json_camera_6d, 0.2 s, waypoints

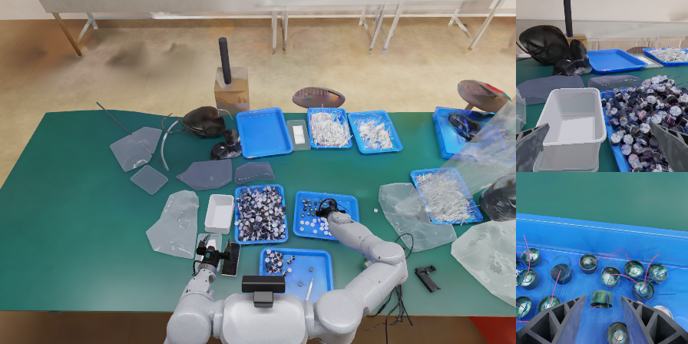R 351 183 1476, -1 -20 98, 100 -3 1, 28. L -166 282 1237, 17 -64 75, 98 12 -12, 83. Camera 1368, -1 -56 -83
{"right": {"position": [0.351, 0.183, 1.476], "rotation": [-0.026, -0.980, -0.197, 1.000, -0.028, 0.007], "gripper": 0.028}, "left": {"position": [-0.166, 0.282, 1.237], "rotation": [0.012, -0.757, -0.654, 0.985, 0.122, -0.123], "gripper": 0.083}}

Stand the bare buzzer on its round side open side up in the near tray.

{"right": {"position": [0.349, 0.187, 1.495], "rotation": [-0.003, -0.982, -0.189, 1.000, 0.000, -0.016], "gripper": 0.026}, "left": {"position": [-0.166, 0.282, 1.237], "rotation": [0.012, -0.757, -0.654, 0.985, 0.122, -0.123], "gripper": 0.083}}
